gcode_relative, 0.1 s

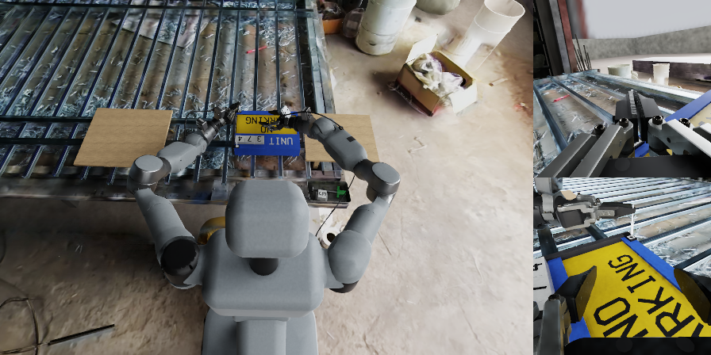R 740 7 183, 48 81 -35, 86 -51 0, 80. L 812 132 194, 80 -60 4, -60 -80 1, 2. Camera -197 8 1206, 51 -1 -86, 2 -100 3

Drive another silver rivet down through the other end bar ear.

T1 G91 G1 X0.0 Y0.0 Z0.0 A0.0 B0.0 C0.0 S80.1
T2 G91 G1 X-0.2 Y0.1 Z-2.7 A0.0 B0.0 C0.0 S0.0
